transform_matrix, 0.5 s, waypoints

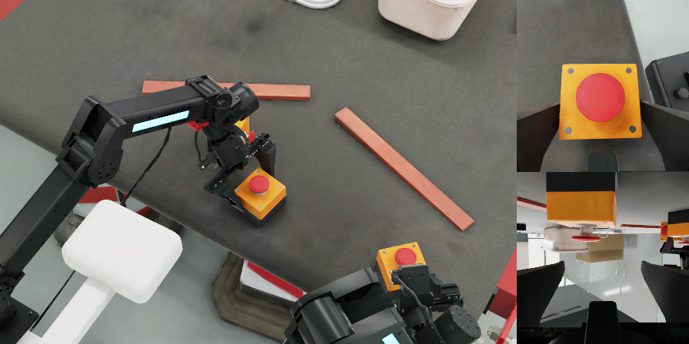R 408 -332 103, 77 57 -30, -60 80 -3, 84. L 468 0 38, -8 -56 -82, -98 21 -4, 83. Camera -297 -466 1350, 50 30 -81, 52 -86 0
right matrix: -0.221 -0.601 0.768 0.408 -0.207 0.799 0.565 -0.332 -0.953 -0.034 -0.300 0.103; gripper: 0.084
left matrix: -0.191 -0.978 -0.085 0.468 -0.803 0.206 -0.560 0.000 0.565 -0.039 -0.824 0.038; gripper: 0.083

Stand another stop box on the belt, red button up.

right matrix: -0.221 -0.601 0.768 0.408 -0.206 0.799 0.566 -0.332 -0.953 -0.034 -0.300 0.103
left matrix: -0.192 -0.978 -0.087 0.466 -0.804 0.208 -0.558 0.005 0.563 -0.037 -0.825 0.063; gripper: 0.084
